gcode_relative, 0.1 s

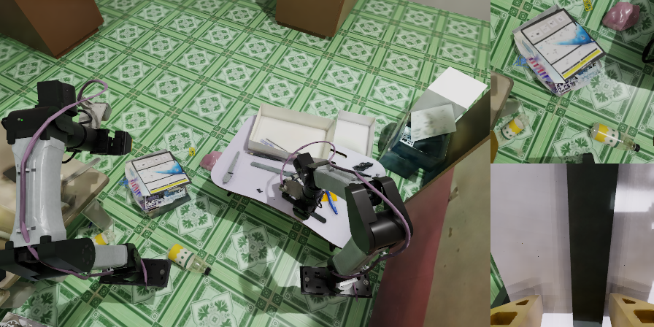R 230 -234 14, -6 -2 -100, 84 -55 -3, 40. L 274 351 310, 45 -2 -89, -2 -100 1, 94. Camera -127 -47 896, 52 3 -85, 5 -100 -1

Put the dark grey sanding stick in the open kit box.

T1 G91 G1 X-0.4 Y0.0 Z-0.4 A0.0 B0.0 C0.2 S39.0
